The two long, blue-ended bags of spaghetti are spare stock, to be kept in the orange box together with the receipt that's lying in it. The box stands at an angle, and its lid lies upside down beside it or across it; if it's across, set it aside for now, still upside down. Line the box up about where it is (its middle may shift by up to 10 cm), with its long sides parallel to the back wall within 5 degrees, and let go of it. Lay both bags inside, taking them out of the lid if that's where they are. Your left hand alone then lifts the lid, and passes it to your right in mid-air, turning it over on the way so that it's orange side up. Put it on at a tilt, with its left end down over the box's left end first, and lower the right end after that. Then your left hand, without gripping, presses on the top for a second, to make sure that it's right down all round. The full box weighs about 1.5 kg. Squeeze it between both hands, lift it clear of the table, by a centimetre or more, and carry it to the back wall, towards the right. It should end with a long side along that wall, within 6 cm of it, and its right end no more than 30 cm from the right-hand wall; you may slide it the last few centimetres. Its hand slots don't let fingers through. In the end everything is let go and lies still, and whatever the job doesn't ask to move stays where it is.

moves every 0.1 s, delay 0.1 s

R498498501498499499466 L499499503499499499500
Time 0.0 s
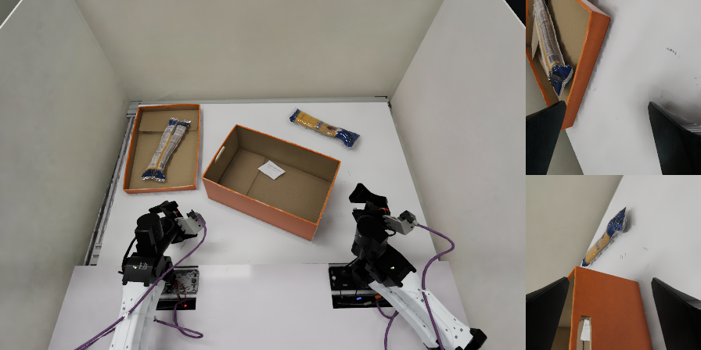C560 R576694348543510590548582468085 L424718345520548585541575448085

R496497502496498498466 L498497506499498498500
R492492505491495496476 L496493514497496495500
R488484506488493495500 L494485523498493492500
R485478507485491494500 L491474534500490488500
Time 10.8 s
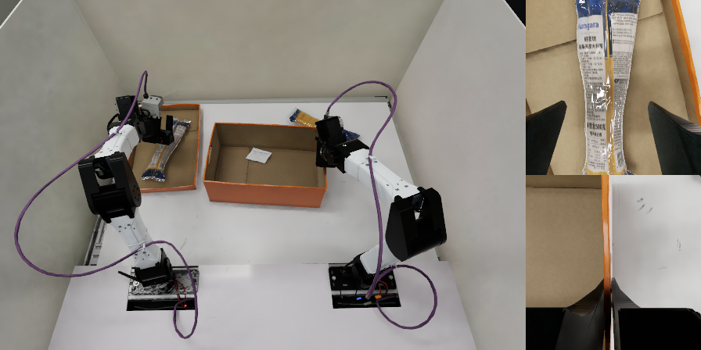C560 R548704386504577563600498495003 L403709417515572568598500479085

R490503510500493501497
R491503508500494501497
R491503507500494501498
R491503507500494501497
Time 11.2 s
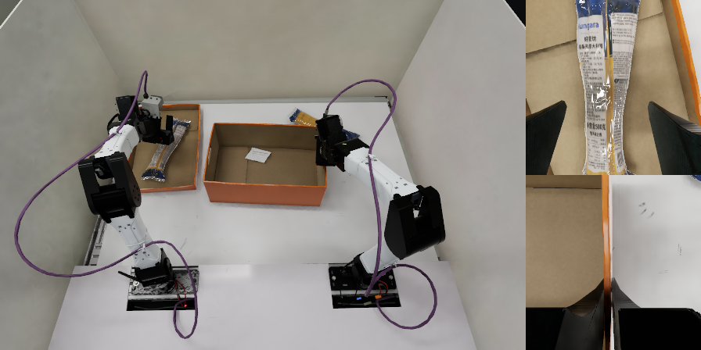C560 R548704387504577563600498496003 L403709417515572568598500479085

R491503507500494501498
R491503507500494501497
R491503507500495501497
R491503506499495501497
R493503503499496501497
R494503501499497501498
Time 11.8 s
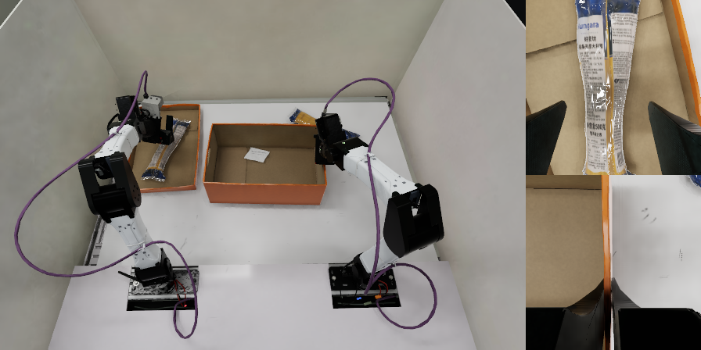C560 R547704389502577564600498499003 L403709417515572568598500479085

R495503500
R495503500
R495503499
R495503499
R495503500
R495503499
R495503499
R495503500
R495503499
R495503499
R495503499
R495503499
R495503499
R495503499499498501540
R495503499499498501540
R496502499499499501540
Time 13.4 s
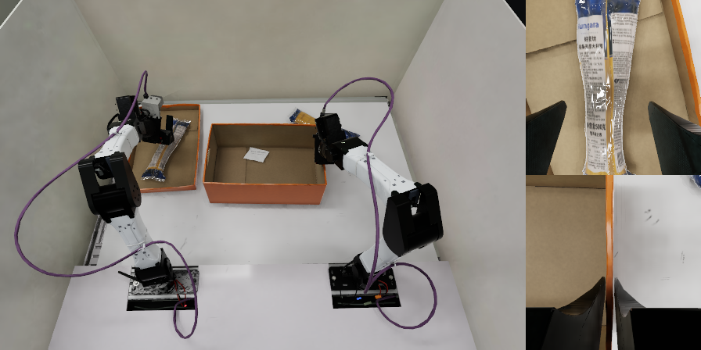C560 R546706388499578562600499504040 L403709417515572568598500479085

R500496500501502501510
R502494501502504501506
R503493501502505501500
R503493501502505501500
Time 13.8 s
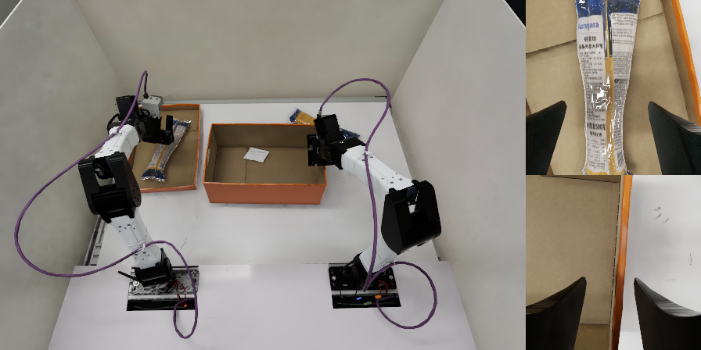C560 R545706388497579561600499506049 L403709417515572568598500479085

R504493502503505501500
R504493502503506501500
R504493502503506500500
R504485501502506500500
R504477501502506500500
R504459502502506500500
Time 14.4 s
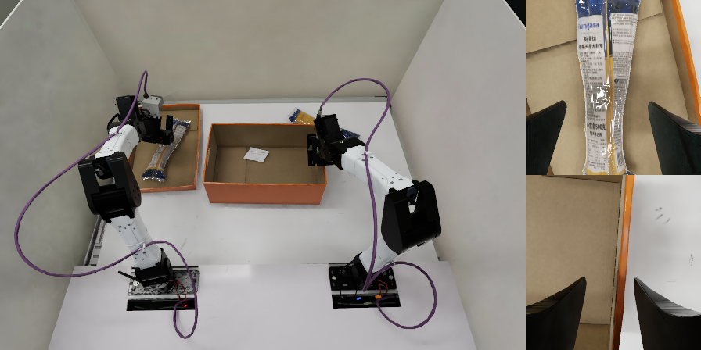C560 R545706388496579561600500507049 L403709417515572568598500479085

R504444501503506501500
R509441503502503500535
R515447503501501500535
R526465510499496499525
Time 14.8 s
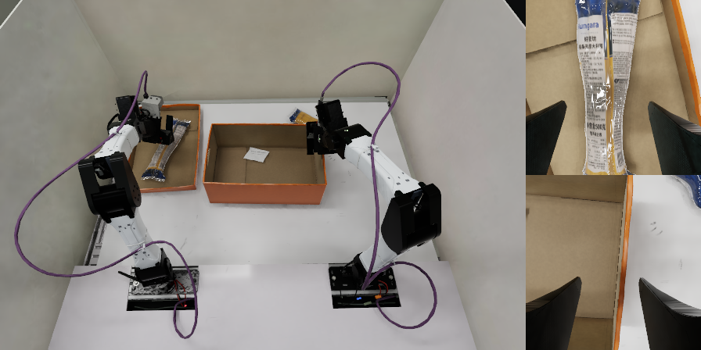C560 R543689392493576565600501509083 L403709417515572568598500479085

R534481519499492498500
R533494518498492498500
R529500521498488498500
R525498524500485500500
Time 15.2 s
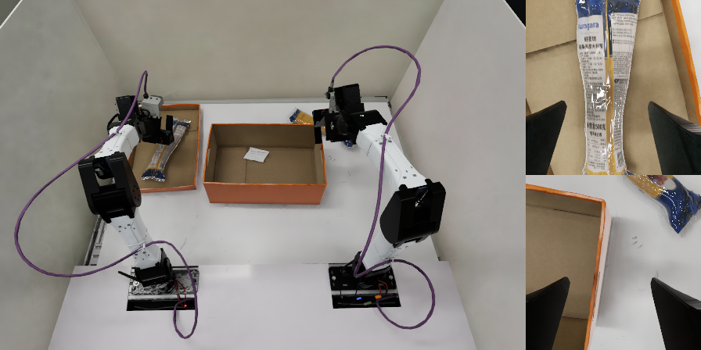C560 R554688399490578562599499517084 L403709417515572568598500479085

R522494526503484501500
R524497530504483501500
R524498532504482500500
R518496531505483501500
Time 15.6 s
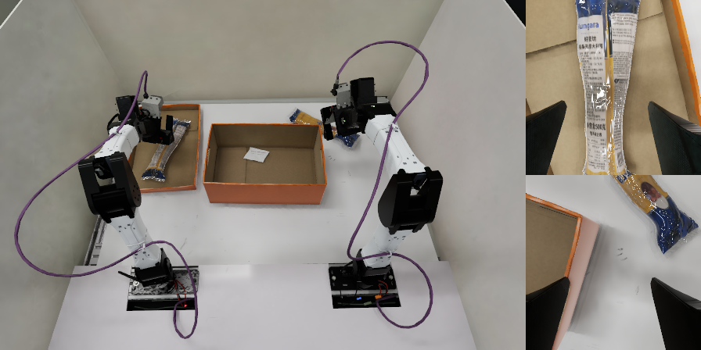C560 R561690408478577559594500535084 L403709417515572568598500479085

R516499532505482501500
R514504530504481501500
R511501525504484501500
R507507525504483500500
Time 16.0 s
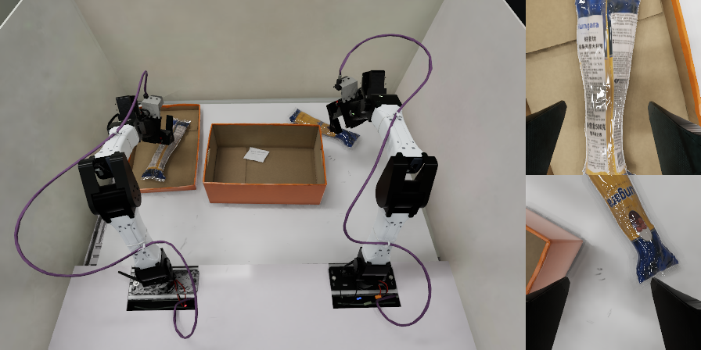C560 R565694420466575557585498553084 L403709417515572568598500479085

R503511523503481500500
R501505520503485501500
R495510520502484501500
R490514516501484500500
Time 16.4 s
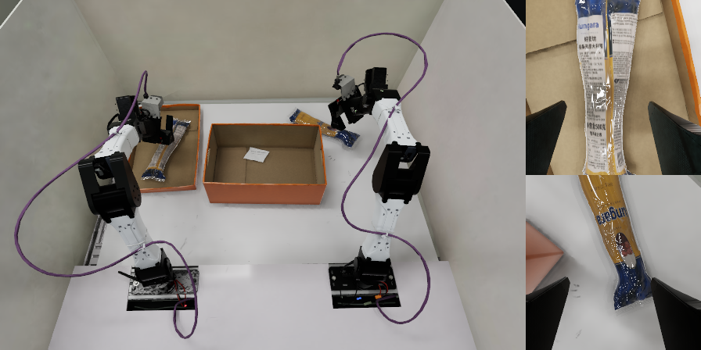C560 R566701429457573553574495567084 L403709417515572568598500479085

R490509516502486500500
R488510512501487500500
R485508506500489501500
R484503505500491501500
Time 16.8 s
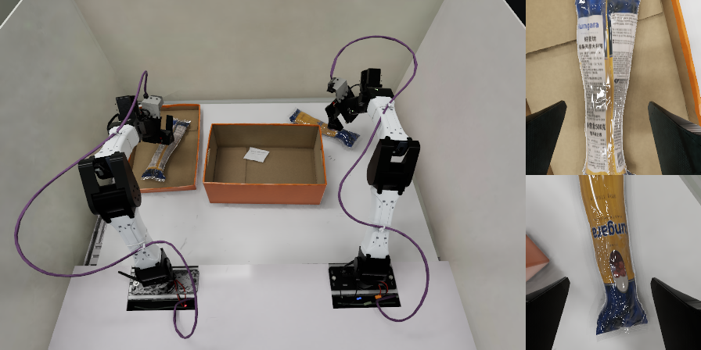C560 R564707435450572548562492578084 L403709417515572568598500479085

R483501503499492501500
R485500501499494501500
R489498499498496501500
R491498496497498502500
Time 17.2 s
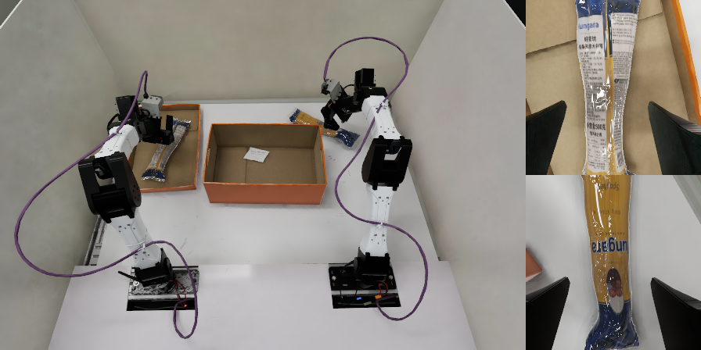C560 R559711438446572544555490583084 L403709417515572568598500479085

R492496498498499502500
R492497498498499502500
R491497498498498501500
R491497499497499501500
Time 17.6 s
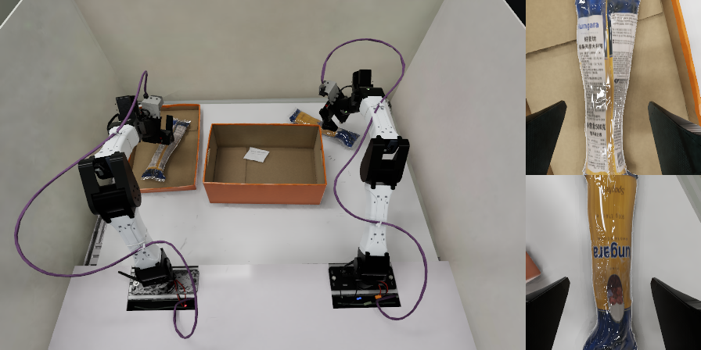C560 R558712439444571543552489585084 L403709417515572568598500479085

R493496497497500501500
R495494494496501502500
R497493492496502502500
R497492493496502502500
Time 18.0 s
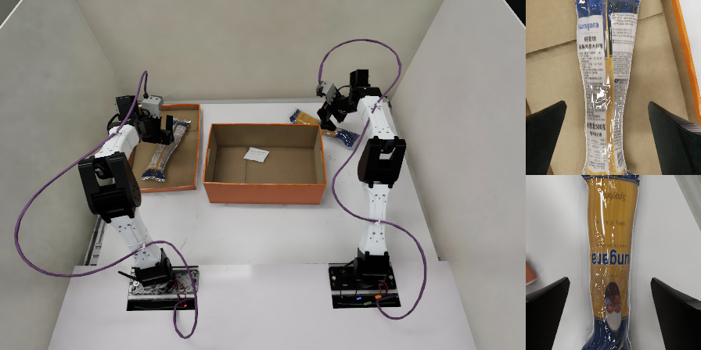C560 R557713440444571542549488586084 L403709417515572568598500479085

R498492494496503502500
R498492494496503502500
R498492494496503502500
R498493494496503502500
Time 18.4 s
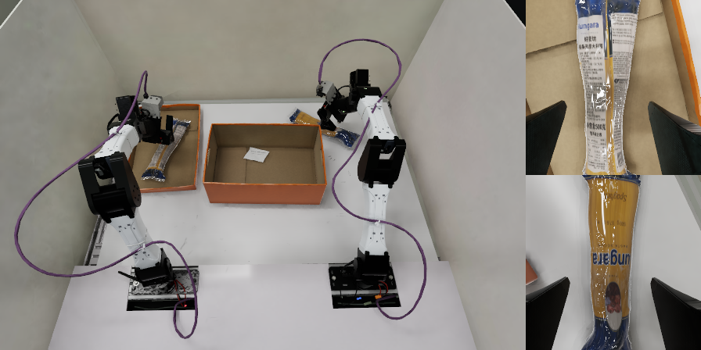C560 R557713440444571542549488586084 L403709417515572568598500479085

R498493494496503502500
R498493494496503502500
R498492494497503502500
R498492494497503502500
R498492494497503502500
R498492494497503502500
R498492494497503502500
R498493494497503502500
R498493494497502502500
R498493494497502501500
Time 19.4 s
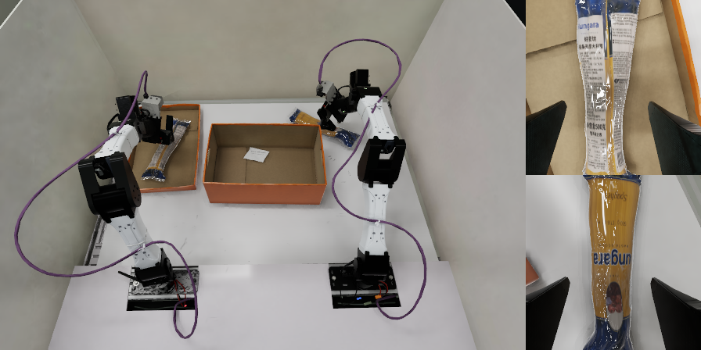C560 R557713440444571542550489586084 L403709417515572568598500479085

R498492495
R499492496
R499491498
R500491499
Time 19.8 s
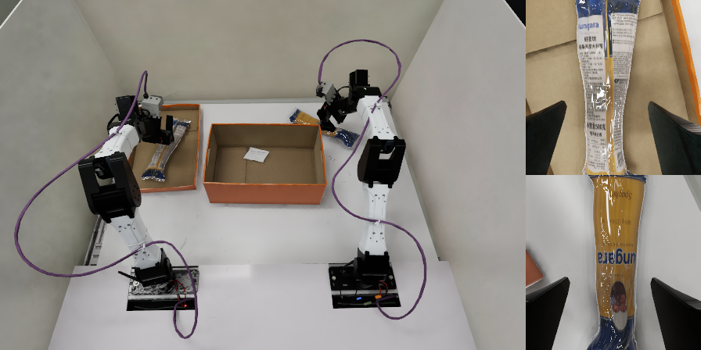C560 R556713439443572540550491586084 L403709417515572568598500479085

R500491499
R500490500
R500490500
R500490500 L497515498500498500500
R500490500 L494529496500497501500
R500490500 L494532495499497501500
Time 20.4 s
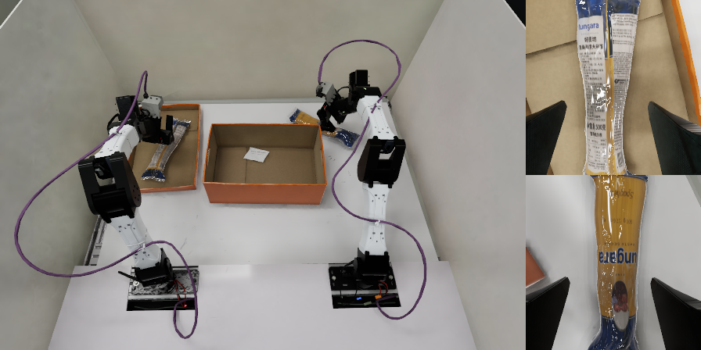C560 R556713439443572540550492586084 L403710417515571569598501479085

R500490500 L494541494498497500500
R500490500 L493545499500497501500
R500490500 L493550499499497501500
R500490500 L494554497498497500500
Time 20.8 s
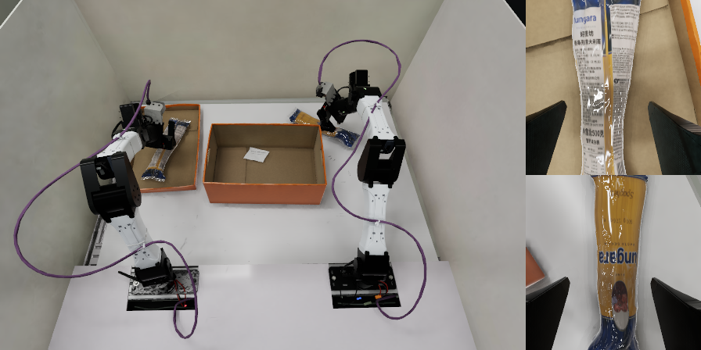C560 R556714439443572540550492586084 L403718416514570569598501479085

R500490500 L494544497497497500500
R500490501 L494533498499497500500
R500491501 L494516500
R500493501 L496506499
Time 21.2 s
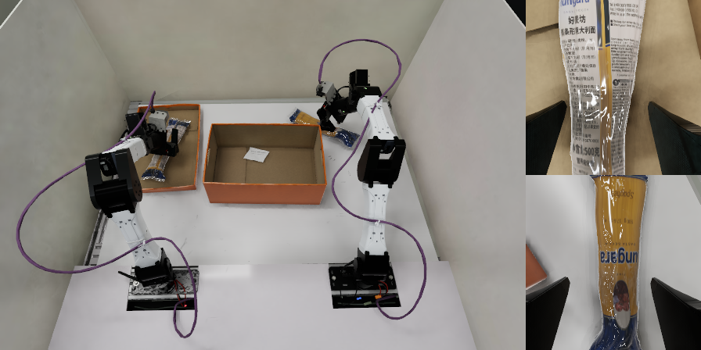C560 R556712439443572540551493586084 L403725417514570570598501479085

R501495500 L496507497497498499460
R501495500 L496507497497498499460
R501495500 L496507497497498499460
R501495501 L498508497497498499460
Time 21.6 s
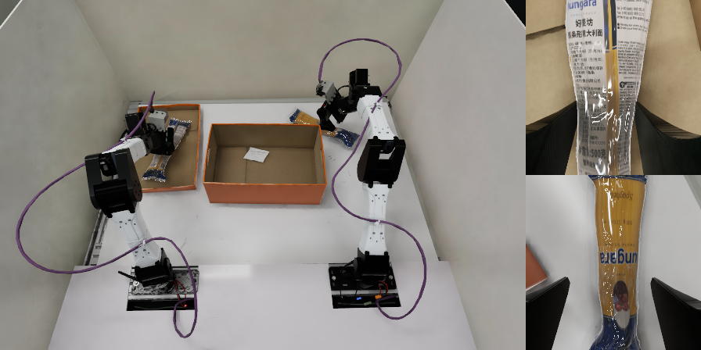C560 R556712439443572540551493586084 L402725417514570570598501480054

R501495501 L498507497497498499460
R501495501 L498507497497498499460
R501495501 L498507497497498499460
R501496500 L497498504501499500490
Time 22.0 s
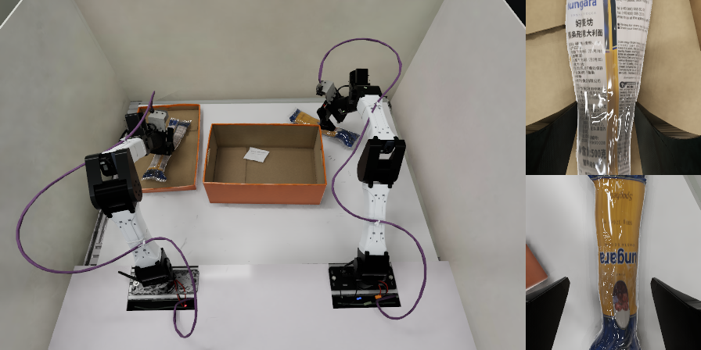C560 R556712439443572540551493586084 L403725417514571570598501480054

R501496501 L496488510505499500490
R501496501 L496488510505499500490
R501496500 L496489510505499500490
R501496501 L496489510505499500490
R501497501 L496489510505499500490
R501497501 L496489510505499500490
R501497501 L496489510505499500490
R501497501 L496489510505499501490
R501497501 L496489510505500501490
R501497500 L496489509505500501490
R501497501 L497489509505500501490
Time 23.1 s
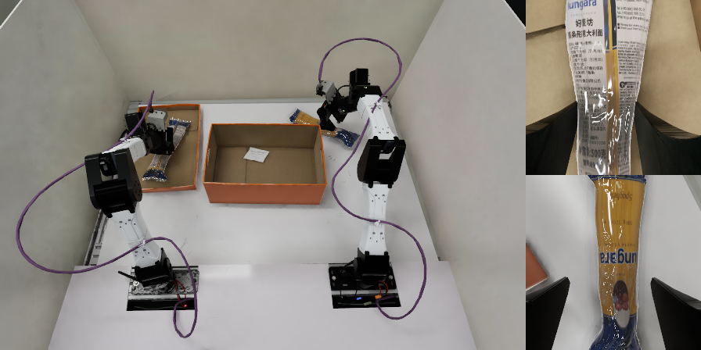C560 R556712439443572540551493586084 L402725417514571570598500481054

R501497501 L497489509505500501490
R501497501 L498489509505501501490
R501497501 L498489509505501501490
R501497500 L498489509505501501490
R501497501 L498490509505501501490
R501497500 L498490509505501501490
R501497500 L498490509505501501490
R501497500 L499490509505501501490
R501497500 L500491509505501501490
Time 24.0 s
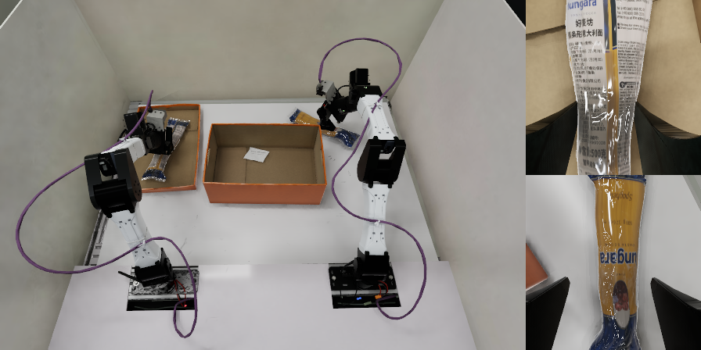C560 R556712439443572540551493586084 L402724417513570570598500481054

R501497500 L500491508505501501490
R501497500 L500492508504501501490
R501498500 L500492508504501501490
L500492508504501501490
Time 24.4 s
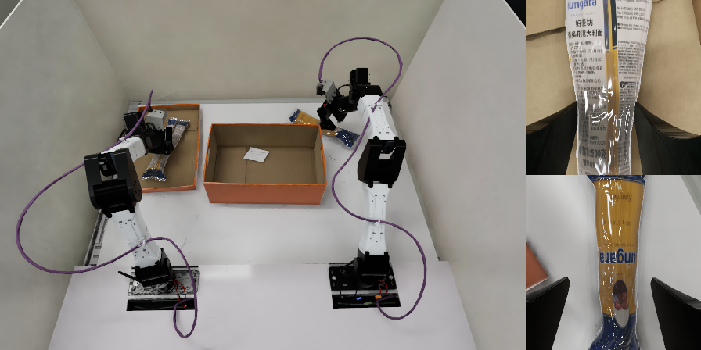C560 R556711439443572541551492585084 L402724417513570570598500481054

R501502500 L500492507504501501490
R501505500 L500493506504501501490
R501504501 L500494506504501501490
R501505501 L500494506504501501490
R501504501 L500494506504501501490
R501504501 L500494506504501501490
R501504501 L500494506504501501490
R501504501 L500494505503501501490
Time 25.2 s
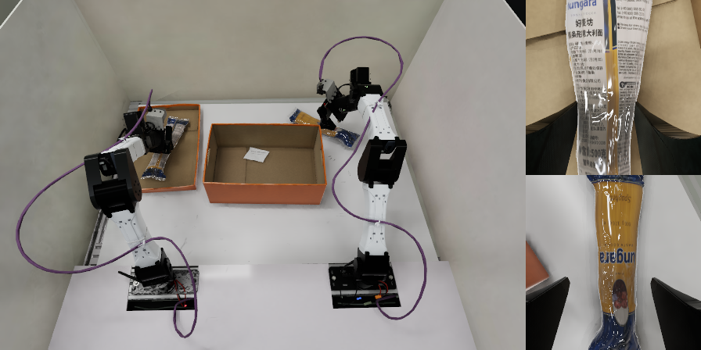C560 R556710439443571541551492585084 L401723418513569571598501481054

R501504501 L501495504
R501504501 L501497502
R501504501 L501497501
R501504501 L501497501
R501504501 L501493502
R501504501 L501489502502501500490
R501503501 L500470506504501501490
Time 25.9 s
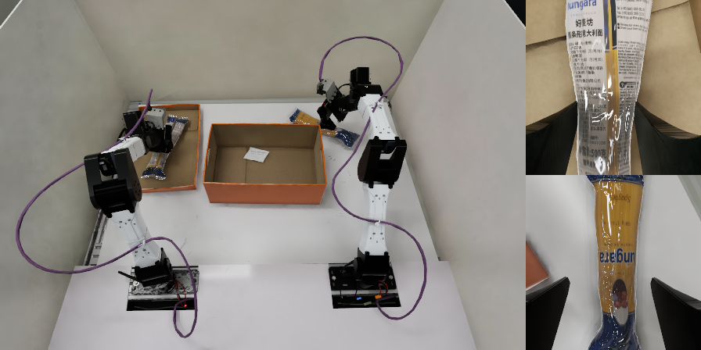C560 R556710439444572541551492585084 L401723419513568572598502481054

R500503501 L500453509507501501490
R500503501 L503439508507502501490
R500503501 L507430503506503500490
R500503501 L522424496507508499490
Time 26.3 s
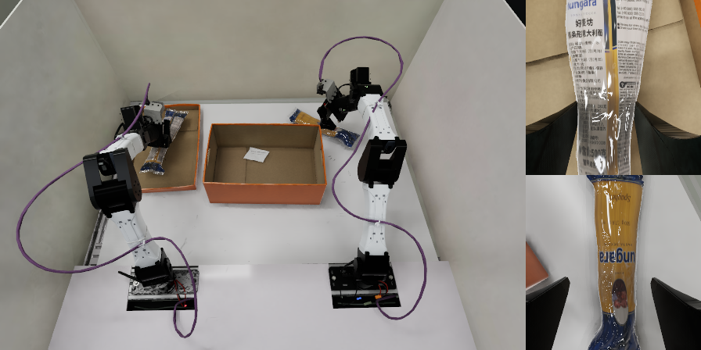C560 R556710439444572541551491585084 L401714422513566574598503481054

R500503501 L535422492507512498490
R500503501 L543433489507515497490
R500503500 L546445489505516497490
R500503501 L546456489504517497490
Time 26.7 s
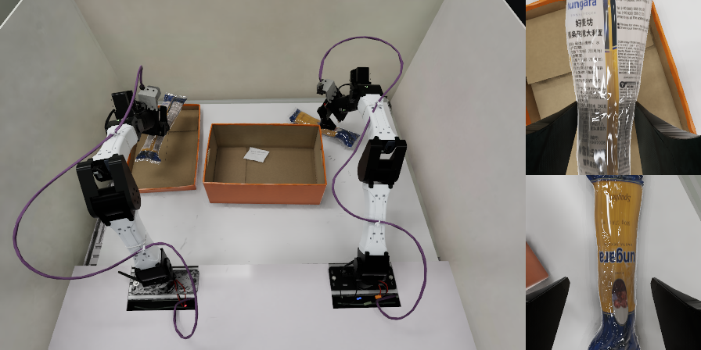C560 R556710439444572541551491585084 L407696422520560578596502473054

R500503501 L544462488503516497490
R500503501 L550455485503520497490
R500503501 L559443483504524497490
R500503500 L549446485505520497490
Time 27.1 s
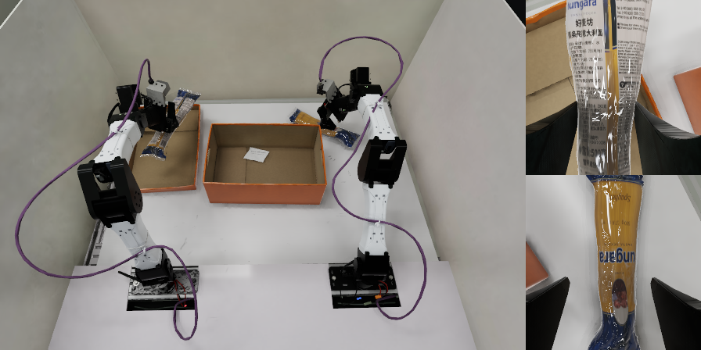C560 R556710439444572541551491585084 L418690421533559573592498460054

R500503500 L550449483505521497490
R500503501 L547458479502520498490
R500503500 L547464476499521498490
R500503500 L550468475497522499490
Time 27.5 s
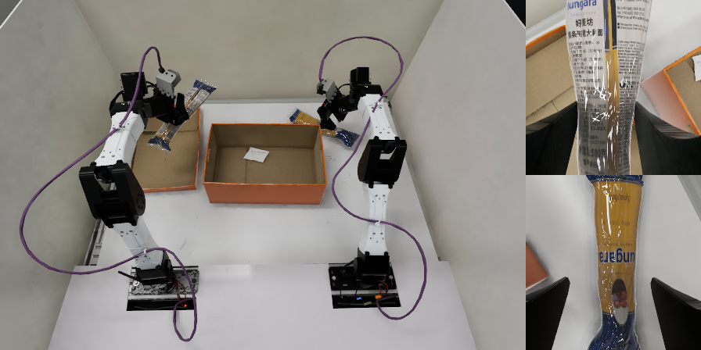C560 R556710439444572541551491585084 L430678420546555569584498445054

R500503500 L555474473495524498490
R500503500 L554485473492524499490
R500503500 L554498471489524499490
R500503500 L552508469486524500490
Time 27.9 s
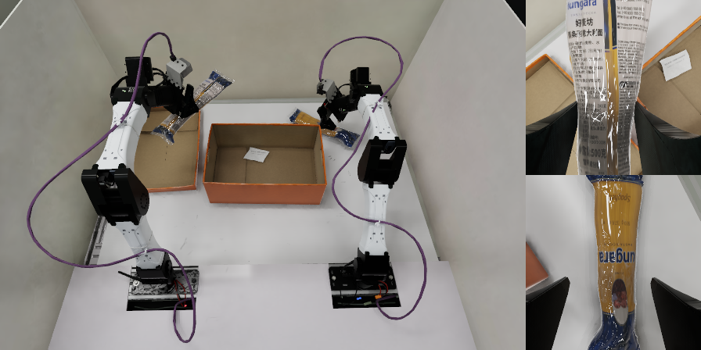C560 R556710439444572541551491585084 L444666417559554560571500430054

R500503500 L546512468485522500490
R500503500 L548510464485522500490
R500503500 L549508460486523500490
R500503500 L547506459487522500490
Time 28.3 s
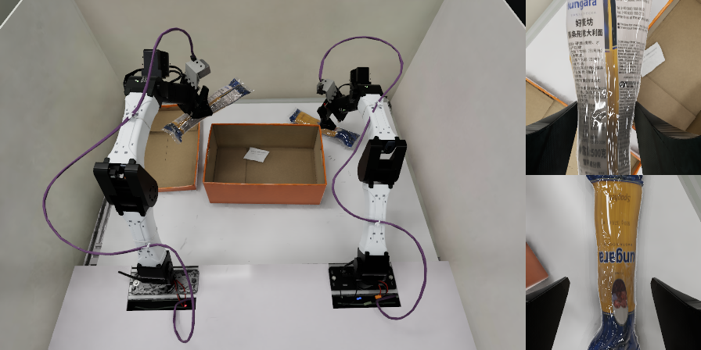C560 R556710439444572541551491585084 L456668412566560545558496419054

R500503500 L549508456487523499490
R500503500 L548510454486522499490
R500503500 L547512452486522499490
R500503500 L547513450486522499490
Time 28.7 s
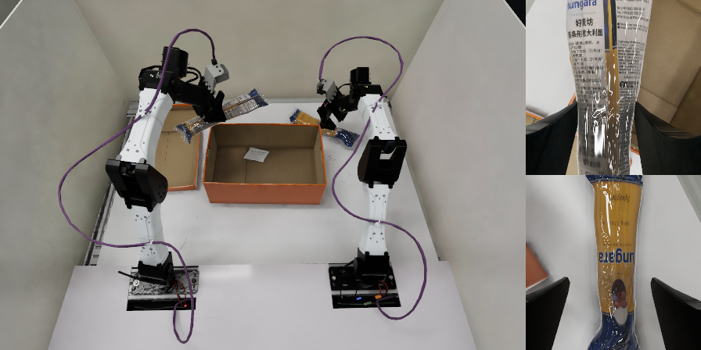C560 R556710439444572541551491585084 L469668405572563529543493410054

R500503500 L546514449486522499490
R500503500 L546514448487522499490
R500503500 L535511456488517498490
R500503500 L533511455488517498490
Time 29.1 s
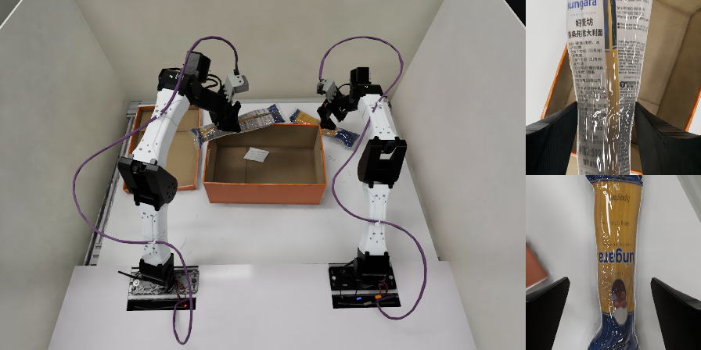C560 R556710439444572541551491585084 L481671397574566514527490404054

R500503500 L532513453488517498490
R500503500 L536516449487518499490
R500503500 L531517453487516499490
R500503500 L532521450486516499490
